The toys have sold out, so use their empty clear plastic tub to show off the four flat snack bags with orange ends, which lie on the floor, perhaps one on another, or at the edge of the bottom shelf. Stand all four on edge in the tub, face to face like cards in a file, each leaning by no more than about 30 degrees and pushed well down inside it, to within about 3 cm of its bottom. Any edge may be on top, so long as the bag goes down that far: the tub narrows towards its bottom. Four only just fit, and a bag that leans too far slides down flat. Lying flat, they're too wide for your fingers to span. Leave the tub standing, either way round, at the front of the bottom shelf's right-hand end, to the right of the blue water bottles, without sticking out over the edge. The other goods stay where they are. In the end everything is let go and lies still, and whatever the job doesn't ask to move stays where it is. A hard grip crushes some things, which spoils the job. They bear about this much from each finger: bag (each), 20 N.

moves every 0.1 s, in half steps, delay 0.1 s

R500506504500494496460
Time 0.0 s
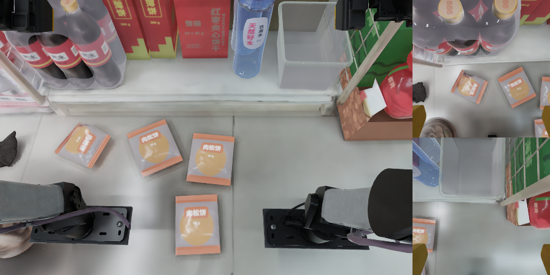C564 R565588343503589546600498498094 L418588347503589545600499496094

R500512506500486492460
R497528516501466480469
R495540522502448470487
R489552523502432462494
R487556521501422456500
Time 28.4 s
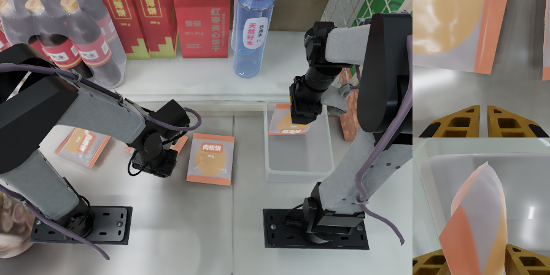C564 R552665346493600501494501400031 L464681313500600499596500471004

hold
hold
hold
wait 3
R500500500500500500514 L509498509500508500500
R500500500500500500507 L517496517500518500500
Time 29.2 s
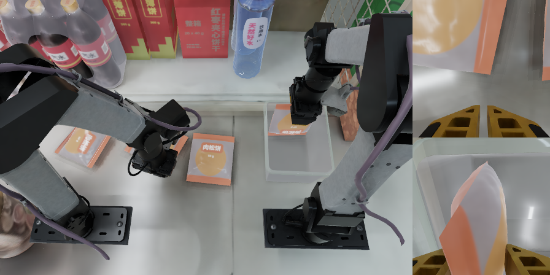C564 R552666346492600501494500400034 L464681314500600499596500471004

R500498502 L542494539500546500500
L555498549498570502500
R501482512 L567502558498590504500
R503466522 L568504560498600504500
R502436530500498498500 L569508558498606504500
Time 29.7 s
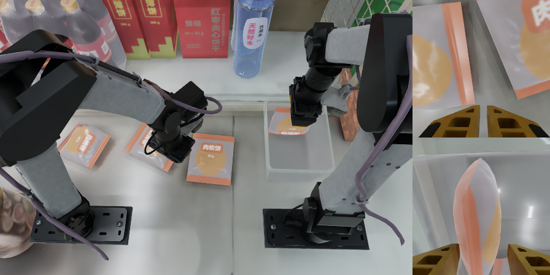C564 R551665345492600500494499400039 L476678324501600500582499443004

R502416532502496496500 L569510558498608504500
R503438484489484487500 L565514556498610504500
R506462436479472479500 L565516554498610504500
R515486391466456468500 L559520548498606504500
R518500365458444461500 L555524543498602504500
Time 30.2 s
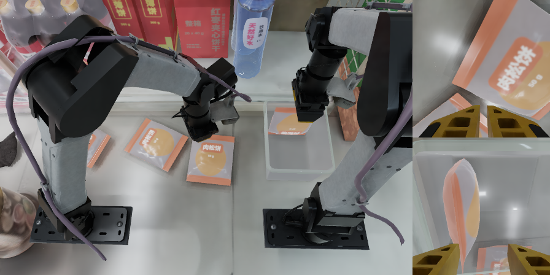C564 R552656339496599486501486401039 L492677338500600500532500405004

R529500359452434459500 L536524528496578504500
R538490370455428457500 L519524515496556504500
R544478395460422460500 L504524502496534504500
R548470411462418462500 L498524496496520504500
R548464435464414466500 L494524494496512506500
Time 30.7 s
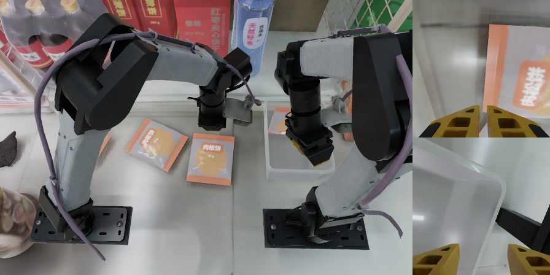C564 R554656309529586457533449421039 L499677344501600501493501400004

R547460453466412468500 L494524494494508506500
R540458476468410470500 L494524494494506504500
R535458492470408472500 L496524494494504504500
R521460513474408474500 L494520492496504504500
R511460525476406474500 L496510496
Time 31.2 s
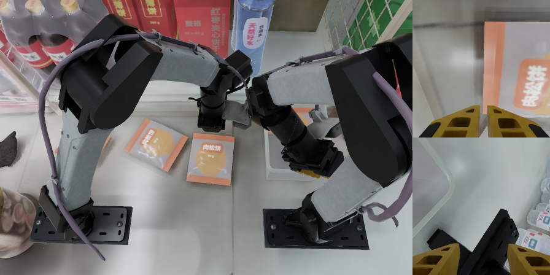C564 R560650298565567464556425464039 L498679344498600500490500401004

R494464540477404477500
R479470547479404477500
R457478555483404479500
R440484556483404479500
R410494557489402483500
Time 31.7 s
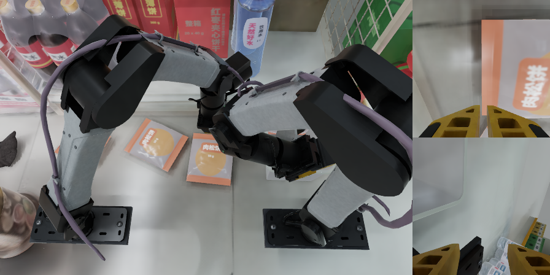C564 R555646304584555503554417513039 L498680344498600499489499401004

R384502557493402490500
R357518545498402496500
R344528531500404498500
R337544508502408500500
R336554494504412502500
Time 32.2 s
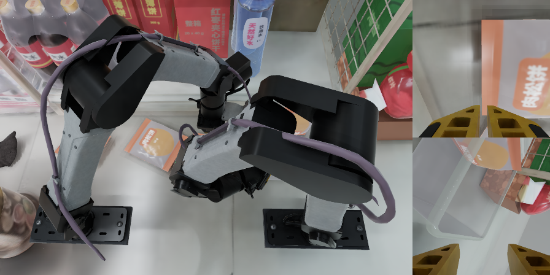C564 R531652310567554551532417546039 L498680344498600499489499401004

R343570478508418504500
R354580469512422505500
R378594467516432507500
R400600468520438507500
R435572482520454503500
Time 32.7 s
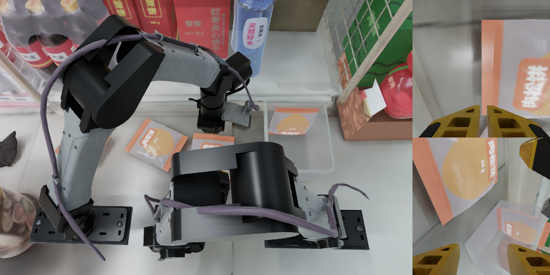C564 R500677302524557578513418556039 L498680344498600499489499401004

R460544492518466501500
R472510500516480503500
R482494503512486501500
R488488503510490499500
R488490501510492501500
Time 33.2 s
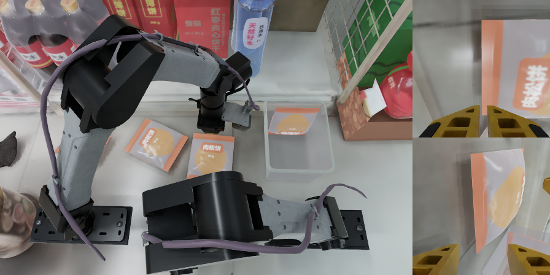C564 R496684301515554583507416554039 L498680344498600499489499401004

R488490501510492501500
R488490501508492502500
R490492501506494502500
R492494502504496502500
R496496500
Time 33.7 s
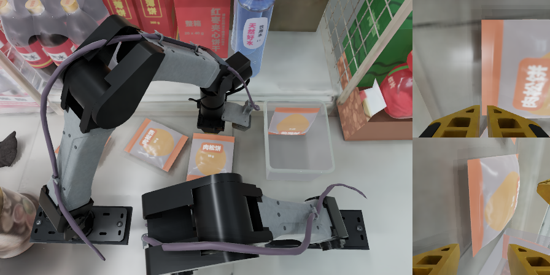C564 R495683301513551585505414551039 L498680344498600499489499401004

hold
hold
hold
hold
R500502504502500500510 L502510498
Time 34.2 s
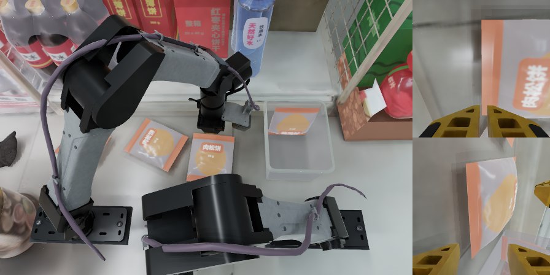C564 R495683301511550586505414550039 L498680344498600499489499401004

R500504508502500500510 L504516496
R501508516504500500505 L507536490
R505510520506502498500 L509552489498502502500
R511508519506502494500 L503554488
R513506517504502494500 L498548492
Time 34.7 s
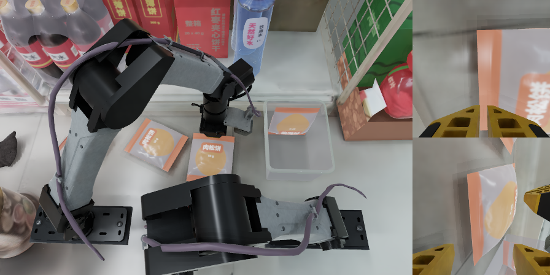C564 R493683302509549586506413549048 L499685342497600499487498401004

R507504510 L500534498
R509504509 L500528500
R509504511 L496528498
R509504511 L494530494
R511504519 L493526492
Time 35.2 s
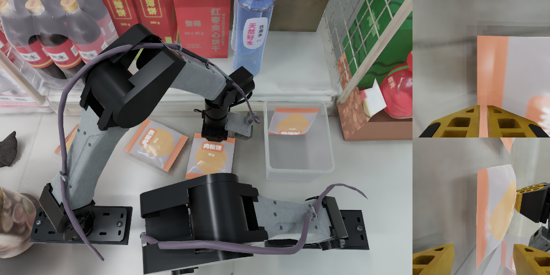C564 R494684303509548587505412548048 L500691342498600499486499401004

R509504523 L491520491
R508502531 L491516491
R506500532 L492514494
R504498534 L492512494
R502494532500498494500 L492512494
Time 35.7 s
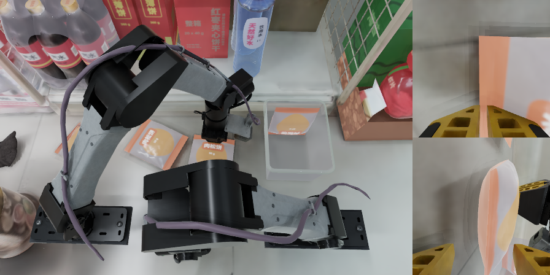C564 R496686309511548587507412548048 L500692342497600499486499401004

R500492532500496494500 L492510494
R498492530 L496506496
R498490530 L498502498
R498492530
R499492522
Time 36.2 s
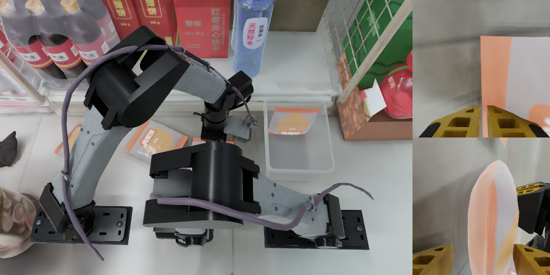C564 R497686316510547588506412546048 L499694342497600499487498401004

R497494514494498498500
R492492506
R488492501
R486492499496500506500 L504498500
R486494497496500506500 L502498500
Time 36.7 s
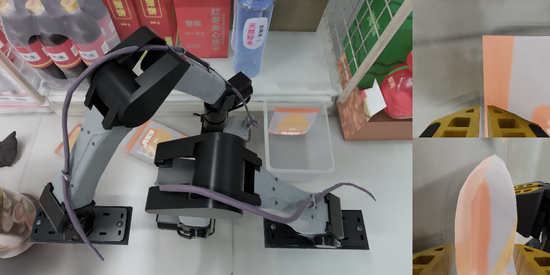C564 R498686318512547588502412547048 L499694341496600498487498401004

R486494499496500508500 L502498500
R486494499496500508500 L502496502
R488494497498500506500 L504498500
R492498498 L504498500
R496500498
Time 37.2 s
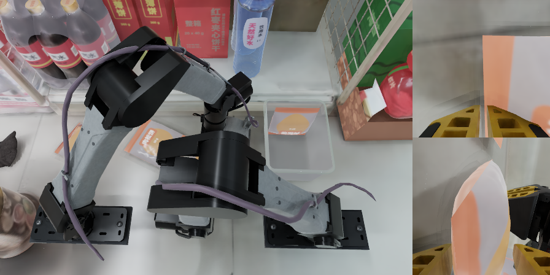C564 R497685318511548587504412547048 L499694341496600498487498401004

R496500498
R496500500
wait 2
R498498500500502502495
R498498500500502502495
R496494502500500502494
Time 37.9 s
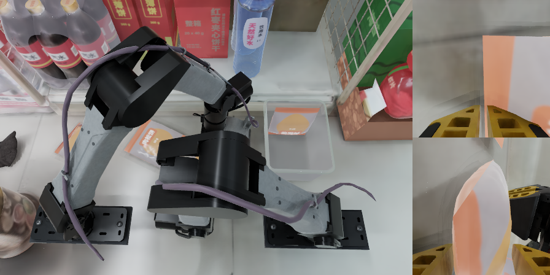C564 R497685318511548587504412548045 L499694341496600498487498401004

R496492502500500502494
R498488504502500500494
R502486506502500498494
R504484506504500498494
R506484508504500496494
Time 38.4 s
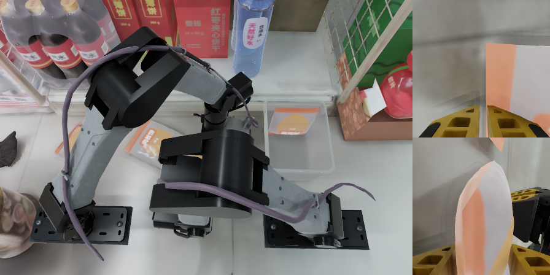C564 R495685318509550586507414550037 L499694341496600498487497401004

R509486509504500494494
R511488509504500492494
R511488509506500492494 L500496504
R511488509506500492494 L500496504
R512488507506500492507 L503472510
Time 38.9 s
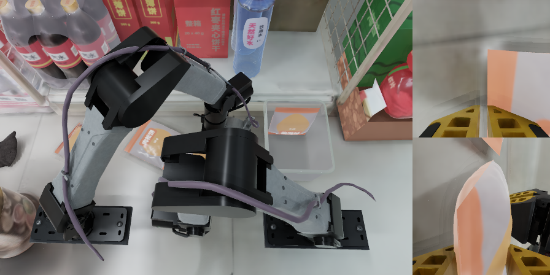C564 R495684318509551585508414551033 L499694341496600498487497401004

R511488509506500494500 L505450516
R509486509506500494500 L500412528502498498500
R510484507506500494500 L497380542506496494500
R504460508504502500500 L467358552510488495500
R499440510502504504500 L432352560512480495500
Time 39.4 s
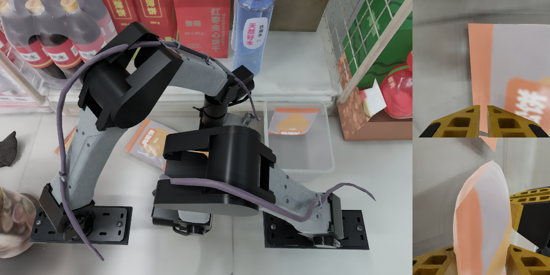C564 R496682319511550586506413550032 L496684340491599493489492401004

R495412518495516524500 L391362549512474497500
R491398521487530541500 L366376534512472499500
R497398524480546559500 L345412513512476497500
R493406524478556573500 L339440504514482493500
R497418524477564579500 L348504491515500491500
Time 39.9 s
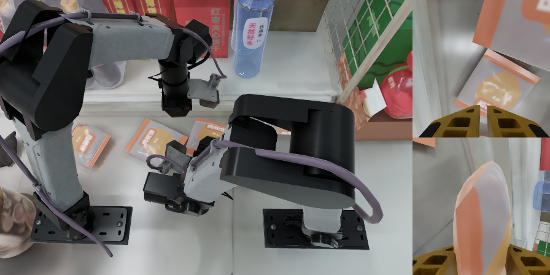C564 R499661324518556581526418551032 L473661346496600496509496400004

R503428522477568579500 L365554486517518489500
R511438521477574575500 L377590452504536498500
R515444517478576573500 L382598427492546507500
R517448515482580571500 L412570433489544509500
R519452513484582569500 L433544446492538507500
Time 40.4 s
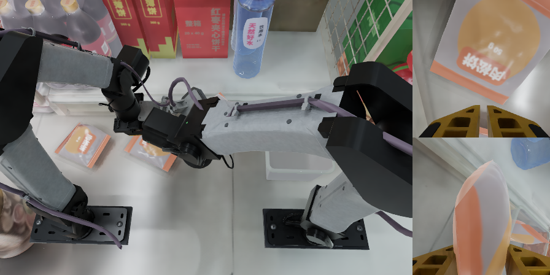C564 R506644330527573563575444534032 L447674338500600500501500400004

R521456513486584565500 L460520471496526506500
R525458512486586563500 L475508486498516504500
R527462510488586561500 L484502499502508504500
R528464508490588560500 L484502499
R528468506491588556500 L484502499
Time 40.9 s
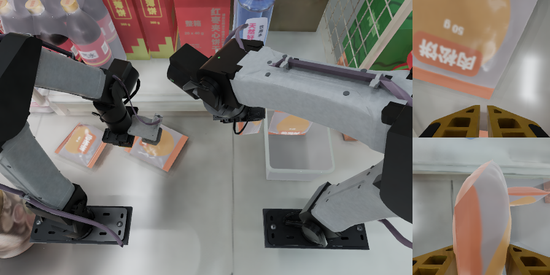C564 R518634333530587540596473487032 L442678334499600497488497401004

R528472504491590554500 L484502497
R530476502493590552500 L486500497
R532476500495590550500 L490498499
R536480496495590548500 L496498502
R536482496497590548500 L498496504
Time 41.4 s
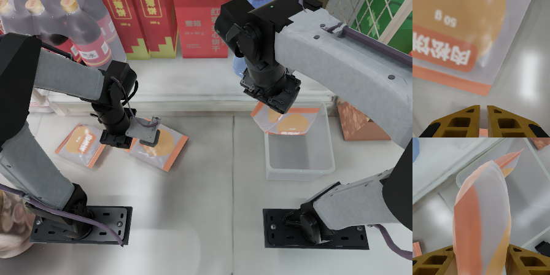C564 R532629334524595520575494434032 L441679333497600497487497401004

R539488490499590546500 L500496504
R541492486501590546500 L500496502
R544502475501590544500
R546516463499586542500
R528524462498566536500
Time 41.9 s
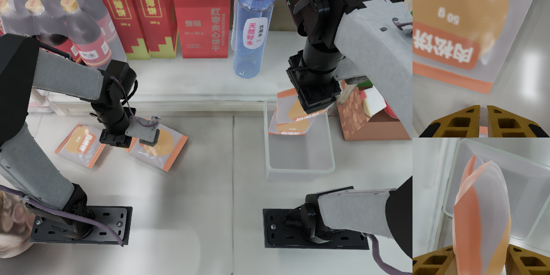C564 R547626332511599512522509403032 L440678333497600498487498401004

R510524473498546530500
R489516487499526522500
R482512499499512518500
R478508505499506514500
R480508503499504512500
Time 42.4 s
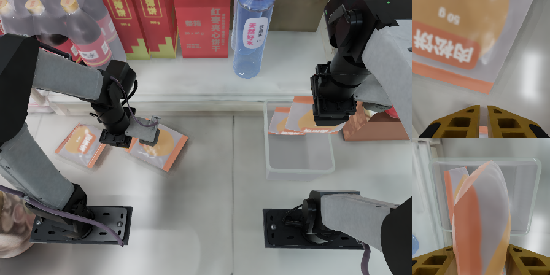C564 R553628327505599510497510401032 L440678333497600498487498401004

R482508503499502512500
R482508503499502512500
R484506503497502510500
R488504503498502506500
R494504502
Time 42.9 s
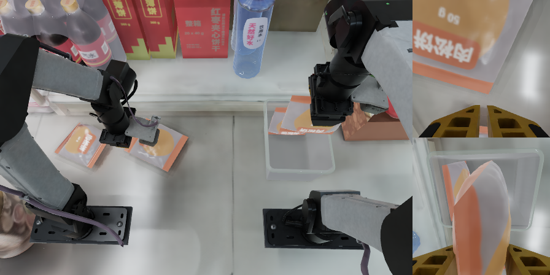C564 R551629327501599510494510401032 L440678333497600498487498401004

R498502502
hold
hold
hold
hold
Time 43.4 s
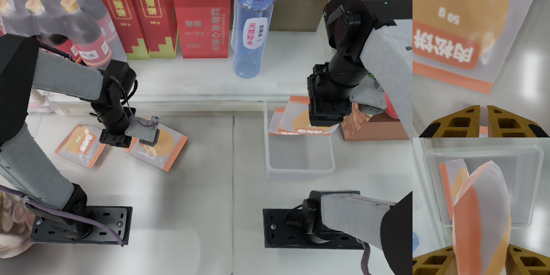C564 R550629327500600509494509401032 L440678333497600498487498401004

hold
R500504506500498502500
R499508510502496502500
R499530514500494504500
R499550512496494506500
R502572504490494503500
R500580498488494503500
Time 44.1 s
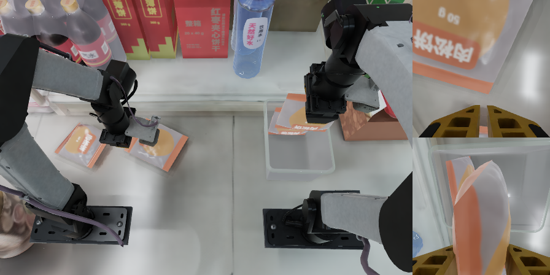C564 R550635331498599511494511401032 L440678333497600498487498401004

R500582498490496501500
R502580498490496501500
R502578496490496501500
R502578496490496501500
R502574498492496502500
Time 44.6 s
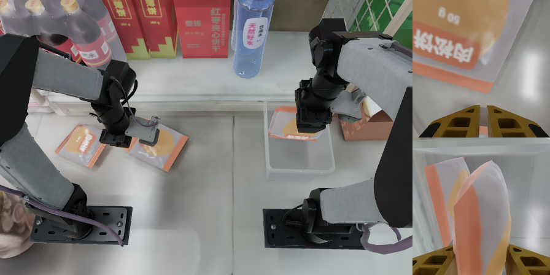C564 R550652333497600507495507400032 L440678333497600498487498401004

R502570500492496502500
R502556502492496502500
R504546506492498502500
R504538508494498500500
R503534512494496500500
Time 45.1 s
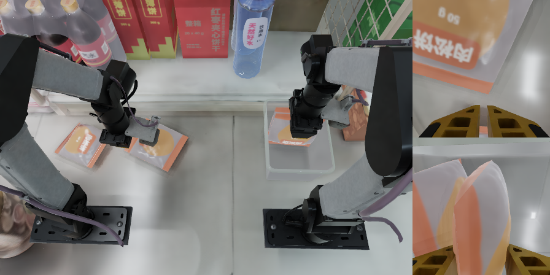C564 R550664336497600503495503400032 L440678333497600498487498401004

R503524510
R503514510
R503502514
R503498514
R503496512
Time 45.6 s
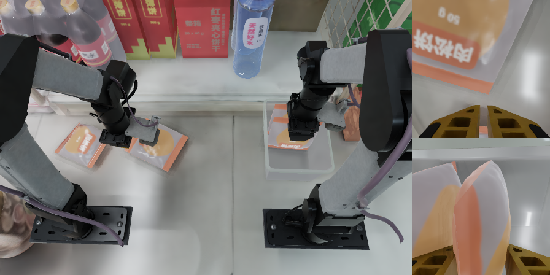C564 R550669336497600500495500400032 L440678333497600498487498401004

R503494512
R503494512
R503494512
R503496510
R502498506
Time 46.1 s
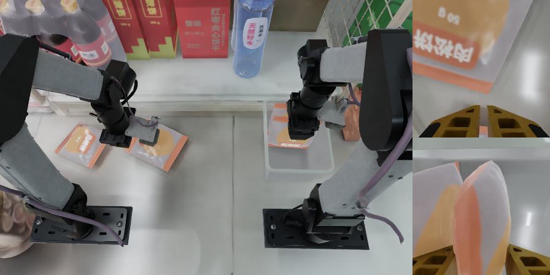C564 R550669337497600501496501400032 L440678333497600498487498401004

hold
hold
hold
R500500502500502500514 L504500500500492500500
R500500500500502500506 L506498502502482498500
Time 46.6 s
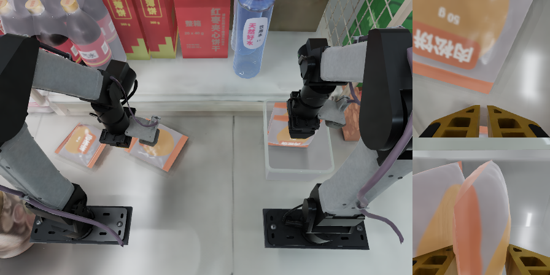C564 R551669338497600501497501400035 L440678333497600498487498401004

R500498500 L510494501506454498500
L514492501508432496500
R500484498 L514492499508412494500
R502468498 L514492499508402493500
R498436500500500500500 L514494495505398490500
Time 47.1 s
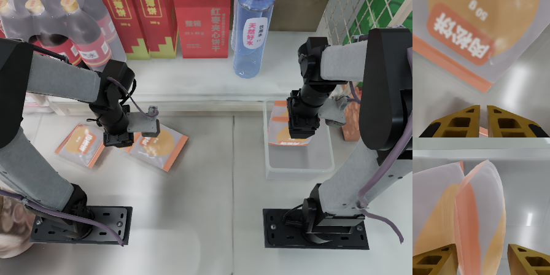C564 R551668338497600501497501400039 L441677333498600501522502402004

R496410502504498500500 L514496497503396488500
R457410515514478503500 L514498497501396486500
R418424523520458505500 L512498497501394486500
R367462514521436509500 L508500496499394484500
R340488502523422511500 L506500498499392484500
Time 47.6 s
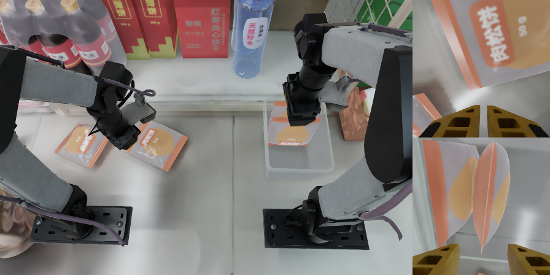C564 R544654340496600505509506401039 L441676332501600504575501434004

R326518489525416518500 L504502500497392484500
R328540469525416522500 L504502502497392484500
R345566448521422523500 L502502506497392482500
R360582435517428525500 L502502508497392482500
R390594427511438523500 L501504512497394482500
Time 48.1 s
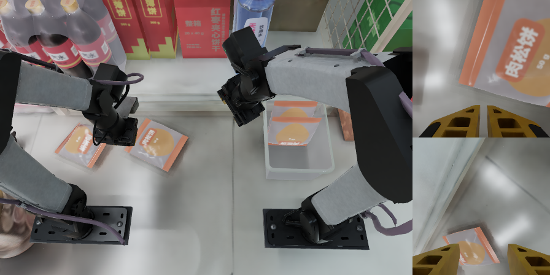C564 R507657343474593526555536425039 L441677332507600506600493494004

R413594423509444525500 L501506516497394480500
R436586424509452525500 L501508520497394480500
R451580423508456527500 L501510522497394478500
R465570424506460526500 L502512530499396476500
R475562424504462526500 L500516536501396476500
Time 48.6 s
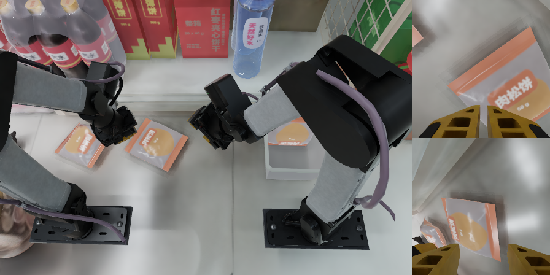C564 R488671337446578530563562453039 L441677338513598517581480554004

R478550429502464528500 L500518532499412478500
R480542433502466530500 L501520524499428480500
R480538439502466532500 L499518510497452488500
R482538441500466532500 L498516498494472494500
R487536445495472524500 L498514492492486498500
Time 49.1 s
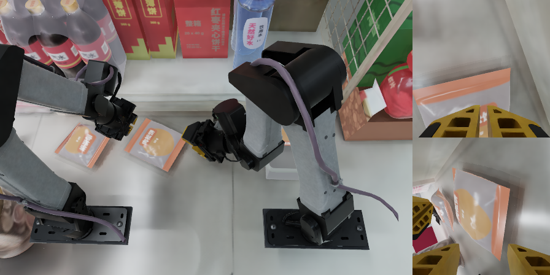C564 R481678332423558527552582474039 L442677346515595528546468583004

R495528454493476518500 L498514494494492500500
R496512466493482512500 L498514494494496500500
R497504476496488506500 L498514494
R497498482496492504500 L500508498
R499498484498494502500
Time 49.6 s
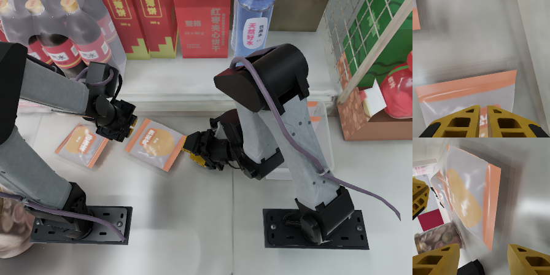C564 R480683328416550519546586477039 L442679345514595526542470586004

R499500484498494502500
R501500486498494502500
R501502486
R503502488 L500498504
R503504490 L500498504
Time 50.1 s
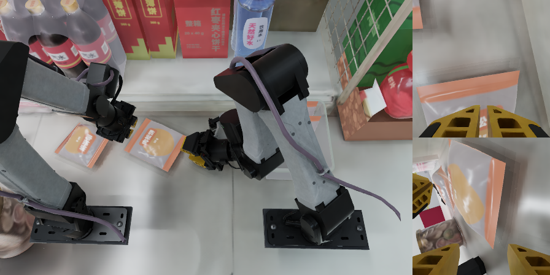C564 R479682327414549517545586478039 L442679344514596525542471586004

R504504492 L500498504
R504502494 L500498504
L500498504
L500498504
L500498504
